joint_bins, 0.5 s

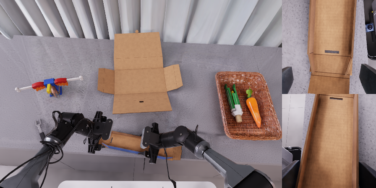R joints 34 91 -47 58 39 -95, 217 -12 27, 5 67 -74, 100 -9 -2, 70. L joints -18 83 -58 -20 62 85, 244 143 59, 9 -32 -94, -99 11 -13, 83. Camera -3 -10 854, 49 0 -87, 1 -100 0

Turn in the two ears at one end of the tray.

127 129 127 128 129 128 173 128 128 127 129 128 126 214
